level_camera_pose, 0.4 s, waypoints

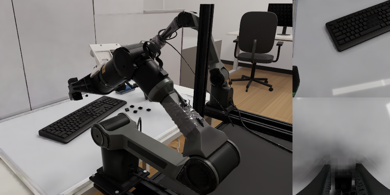R 13 458 1189, 2 100 -1, 92 -1 40, 25. L -153 227 631, -56 55 62, 76 5 64, 100. Camera 480, 0 36 93, 100 0 0
R503615547502600499592499540025 L462557408444555562576505564100

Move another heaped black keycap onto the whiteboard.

R503614547502600499592499540010 L462557408444555562576504564100
